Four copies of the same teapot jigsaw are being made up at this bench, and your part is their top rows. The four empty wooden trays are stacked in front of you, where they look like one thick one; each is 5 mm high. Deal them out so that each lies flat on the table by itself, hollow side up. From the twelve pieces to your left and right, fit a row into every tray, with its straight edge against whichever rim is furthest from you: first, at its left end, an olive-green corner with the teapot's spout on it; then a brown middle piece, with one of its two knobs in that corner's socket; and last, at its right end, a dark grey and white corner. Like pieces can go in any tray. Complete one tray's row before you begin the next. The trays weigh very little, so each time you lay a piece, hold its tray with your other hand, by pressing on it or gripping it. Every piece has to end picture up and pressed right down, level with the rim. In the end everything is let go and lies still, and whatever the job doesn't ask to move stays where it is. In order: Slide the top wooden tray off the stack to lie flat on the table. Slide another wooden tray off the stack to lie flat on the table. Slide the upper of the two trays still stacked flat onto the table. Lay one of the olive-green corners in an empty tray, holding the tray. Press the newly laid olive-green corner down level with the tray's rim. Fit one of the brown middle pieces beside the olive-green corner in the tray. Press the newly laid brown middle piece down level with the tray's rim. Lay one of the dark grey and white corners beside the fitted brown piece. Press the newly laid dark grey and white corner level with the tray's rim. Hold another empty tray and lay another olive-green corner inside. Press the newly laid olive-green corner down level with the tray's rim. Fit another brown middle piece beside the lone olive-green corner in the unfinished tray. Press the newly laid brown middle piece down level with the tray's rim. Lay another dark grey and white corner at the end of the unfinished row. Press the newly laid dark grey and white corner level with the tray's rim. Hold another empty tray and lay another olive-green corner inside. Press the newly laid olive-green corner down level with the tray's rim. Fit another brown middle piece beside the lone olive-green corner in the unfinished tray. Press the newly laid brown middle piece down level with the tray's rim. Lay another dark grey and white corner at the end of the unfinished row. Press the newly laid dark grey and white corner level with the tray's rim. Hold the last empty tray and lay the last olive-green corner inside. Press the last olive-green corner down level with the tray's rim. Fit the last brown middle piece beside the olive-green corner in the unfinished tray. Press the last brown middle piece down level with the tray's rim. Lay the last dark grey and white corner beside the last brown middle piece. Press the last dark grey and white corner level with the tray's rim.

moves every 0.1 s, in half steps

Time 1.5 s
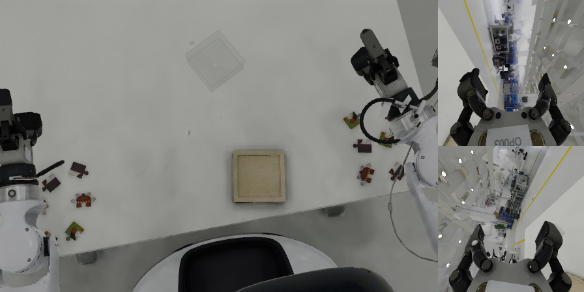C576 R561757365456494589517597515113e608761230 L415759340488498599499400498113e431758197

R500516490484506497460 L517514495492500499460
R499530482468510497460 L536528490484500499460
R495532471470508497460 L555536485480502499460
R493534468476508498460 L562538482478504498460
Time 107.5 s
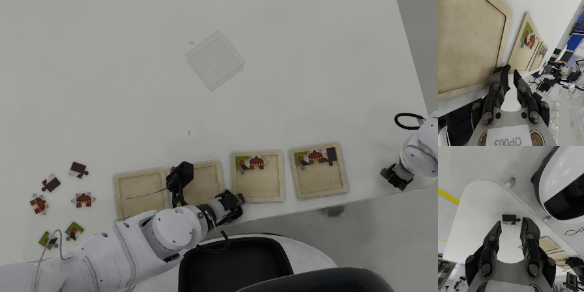C576 R596843320501600501436502423041e628735263 L511843308559570540558429540006e427742252

R500506500
R500506500
R500506500
R500506500
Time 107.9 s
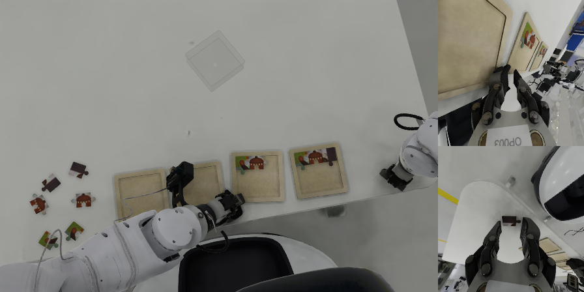C576 R596844320501600501436502423041e628736263 L511843308559570540558429540006e427742252

R500504500
hold
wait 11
R500502500500500500495
R500502500500500500495
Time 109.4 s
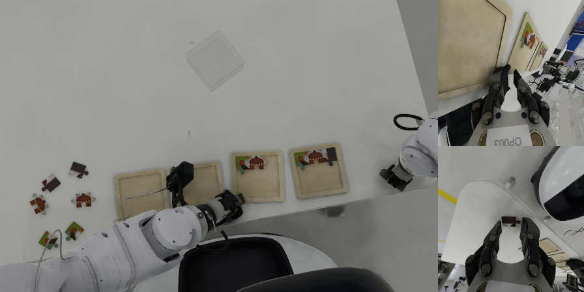C576 R596844320501600501436502423039e628736263 L511843308559570540558429540006e427742252

R500500500500502500495
R502500500500502500495
R502500500500500500495
R502500500500500500495
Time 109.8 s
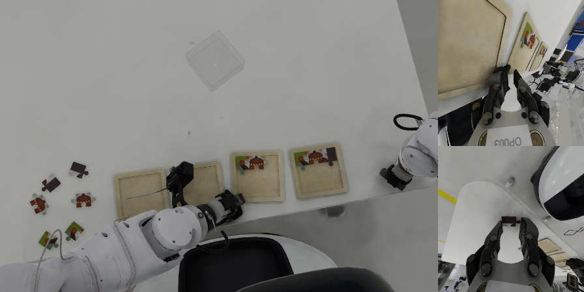C576 R596844320501600501436502423035e628736263 L511843308559570540558429540006e427742252

R502500500500500500495
R502500500500500500495
R502492500500502500508
R502484500
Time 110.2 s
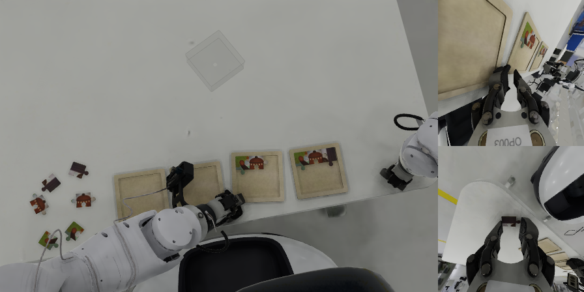C576 R596844320501600501435502424035e628736263 L511843308559570540558429540006e427742252

R477476502500492500500
R453474504500486500500
R430476509500480502500
R424482508500478502500
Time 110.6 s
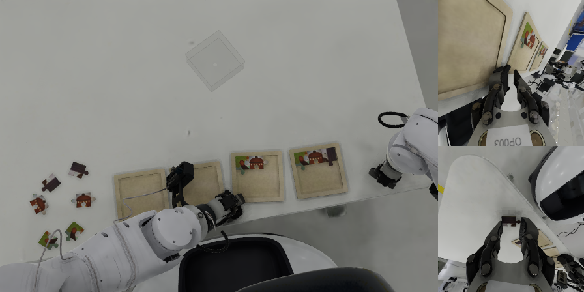C576 R588840320502600501444502417035e626736265 L511843308559570540558429540006e427742252

R421482509502478500500
R444486505502486500500
R440492506500486502500
R436496506500480500500
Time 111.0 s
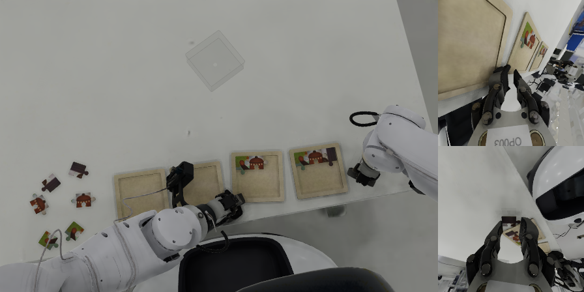C576 R578838321502600501452502412035e622738268 L511843308559570540558429540006e427742252

R420494507500478502500
R448496506500486502500
R448496508502486502500e468516509
R438498508500482500500e459520513
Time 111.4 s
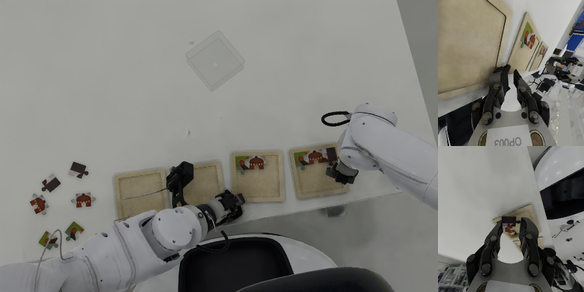C576 R564838323501600502466502406035e614742271 L511843308559570540558429540006e427742252

R418498505500480502500
R446496505500486500500
R451496504500486500500
R438498508500482500500
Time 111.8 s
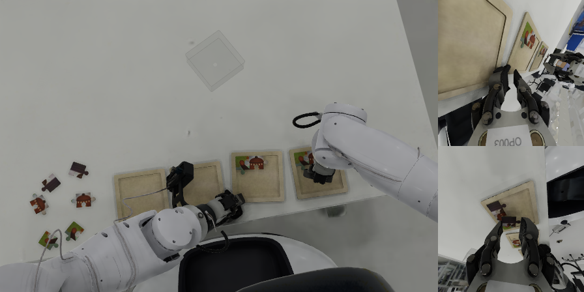C576 R552838323501600501477502403035e606744275 L511843308559570540558429540006e427742252

R422498507500478502500
R446496505500486500500
R452500506500488500500
R452506506500484500500
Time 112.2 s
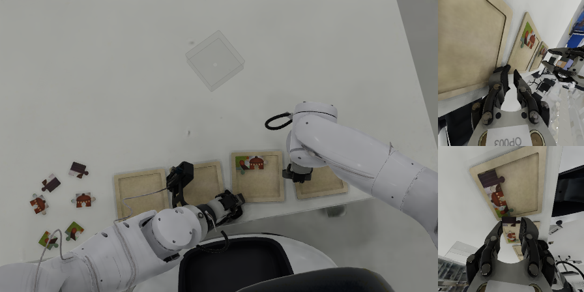C576 R541839324501600501488501401035e597745278 L511843308559570540558429540006e427742252

R446504505502486502500
R459502505502490500500
R467502505500490500500
R473504504500492500500
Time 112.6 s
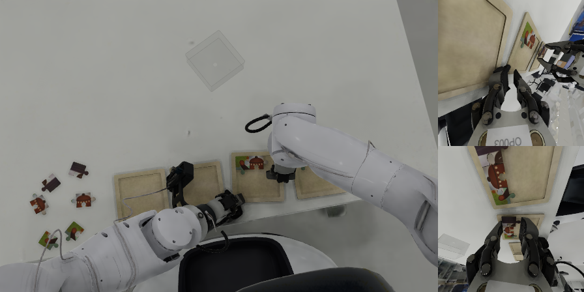C576 R534840325501600502496502400035e590746280 L511843308559570540558429540006e427742252

R477502504500494500500
R481502503
R483502503500496500500
R489500502
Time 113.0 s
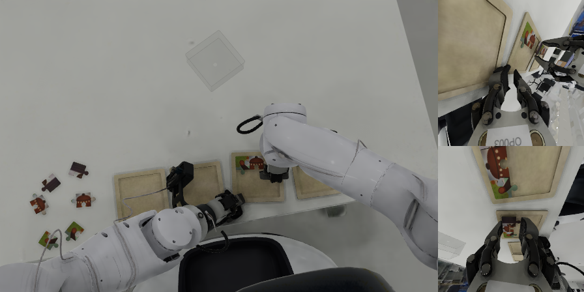C576 R530841325501600501499501400035e587746280 L511843308559570540558429540006e427742252

R494502501
R498506502
R500508502
R498506500
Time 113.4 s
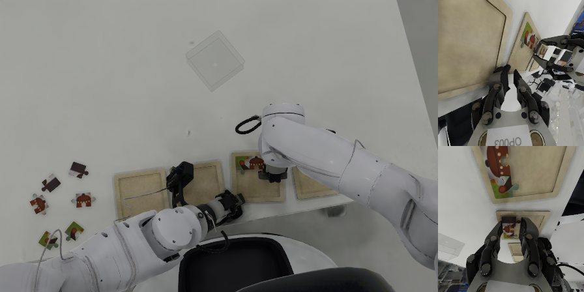C576 R530843325501600502499502400035e585746280 L511843308559570540558429540006e427742252

hold
hold
hold
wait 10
R500500500500500500514 L498504498
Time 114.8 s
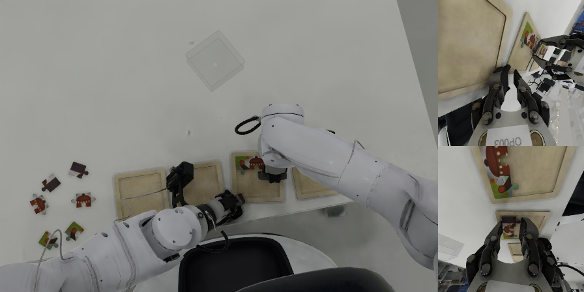C576 R530843325501600501499501400038e585746280 L511843308559570540558429540006e427742252

R500500500500500500507 L498504498
L498504498
L496504497
R500494502 L496504497
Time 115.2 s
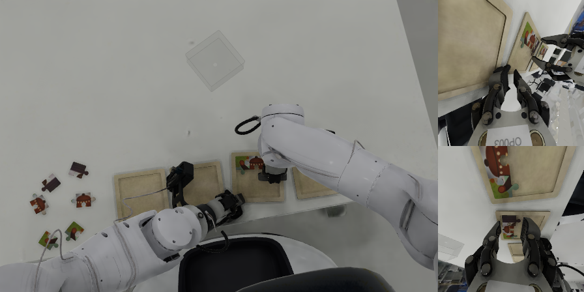C576 R530843325501600501500501400043e585746280 L511843308559570540558429540006e427742252

R499486504 L498504498
R502488488 L498504498
R505496470 L498504498
R505506472 L496504497
